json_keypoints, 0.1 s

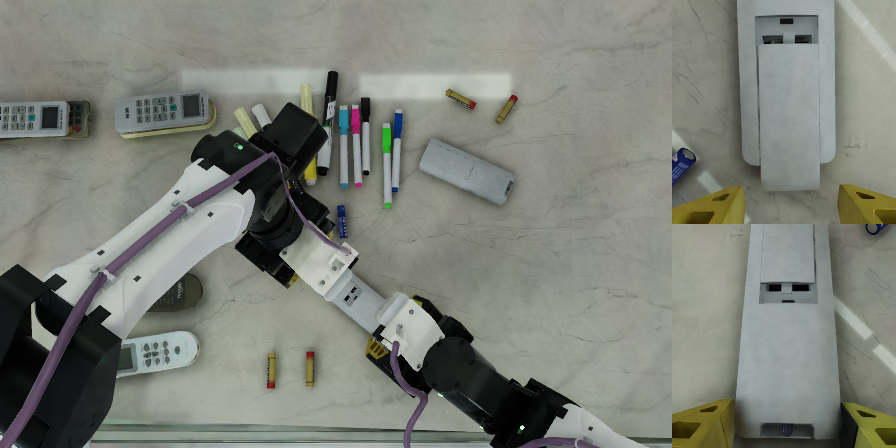R 186 -58 14, 48 57 -66, 77 -64 1, 44. L 272 46 34, -24 -28 -93, -77 64 0, 40. Camera 151 -1 847, 20 1 -98, 0 -100 -1
{"right": {"points": [128.2, -127.0, 93.8, 161.4, -37.9, 13.9, 210.6, -78.8, 14.4]}, "left": {"points": [300.5, 80.3, 145.7, 249.1, 65.2, 34.2, 294.9, 27.0, 34.2]}}

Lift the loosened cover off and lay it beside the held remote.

{"right": {"points": [128.1, -126.9, 93.7, 165.2, -41.0, 13.9, 206.6, -75.5, 14.2]}, "left": {"points": [301.6, 79.0, 136.5, 248.7, 64.3, 25.6, 294.9, 26.2, 24.8]}}
